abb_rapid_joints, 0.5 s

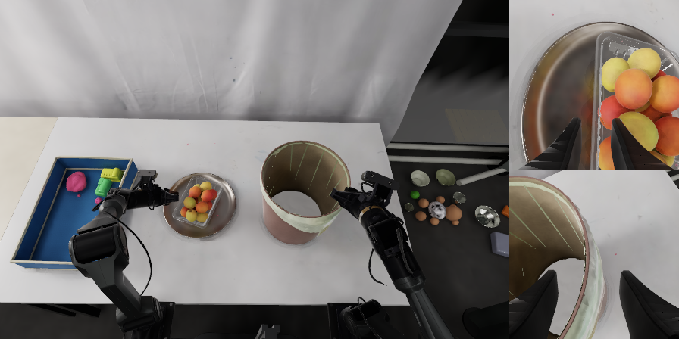R joints 24 58 -64 -22 60 50, 269 -262 327, 73 -5 -68, -29 -92 -25, 45. L joints 20 106 -53 -65 43 77, 385 281 85, 47 -48 -74, -26 -88 41, 22. Camera -102 20 1051, 52 -2 -85, 1 -100 3
T_ROB_R: MoveAbsJ [23.5,58.1,-63.5,-22.0,60.1,49.9], vmax, fine, tool0;
T_ROB_R: g_MoveTo 44.9;
T_ROB_L: MoveAbsJ [19.7,105.7,-52.6,-65.0,43.3,76.7], vmax, fine, tool0;
T_ROB_L: g_MoveTo 21.6;

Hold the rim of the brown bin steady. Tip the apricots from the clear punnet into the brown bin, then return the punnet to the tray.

T_ROB_R: MoveAbsJ [23.4,58.1,-63.6,-22.6,60.0,49.8], vmax, fine, tool0;
T_ROB_R: g_MoveTo 43.6;
T_ROB_L: MoveAbsJ [19.8,106.1,-52.9,-66.4,44.6,77.7], vmax, fine, tool0;
T_ROB_L: g_MoveTo 21.2;
